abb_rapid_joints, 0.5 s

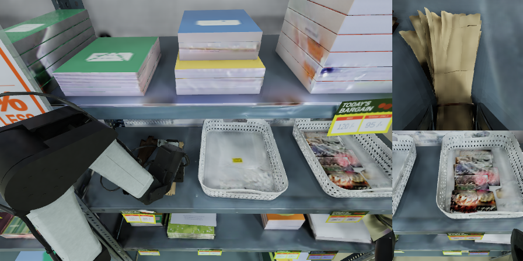R joints 53 7 53 -91 41 36, 105 -355 229, 84 3 -54, 1 -100 -4, 98. L joints -34 98 24 32 -26 -19, 333 177 14, 80 0 -60, -3 -100 -3, 37. Camera -87 74 557, 74 2 -67, 1 -100 -2
T_ROB_R: MoveAbsJ [52.9,7.5,53.2,-91.2,41.1,36.4], vmax, fine, tool0;
T_ROB_R: g_MoveTo 98.2;
T_ROB_L: MoveAbsJ [-33.9,98.4,24.4,32.3,-26.2,-19.4], vmax, fine, tool0;
T_ROB_L: g_MoveTo 37.2;

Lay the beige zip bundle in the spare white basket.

T_ROB_L: MoveAbsJ [-41.0,77.1,18.7,30.5,-36.6,-16.6], vmax, fine, tool0;
T_ROB_L: g_MoveTo 20.5;
